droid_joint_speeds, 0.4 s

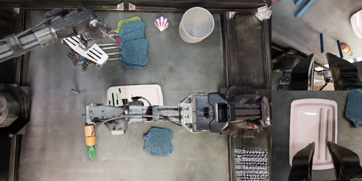R joints 1 48 -39 -4 109 176, 2 -13 75, 6 -46 -88, -99 -11 -2, 25. L joints 32 20 -4 -11 99 -26, 146 156 145, -40 26 -88, -55 -84 0, 26. Camera 0 -9 854, 10 -4 -99, 1 -100 4

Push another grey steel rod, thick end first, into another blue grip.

[0.00, 0.00, 0.00, 0.00, 0.00, 0.00, 0.60, 0.10, 0.06, 0.08, -0.23, 0.12, -0.16, 0.58]
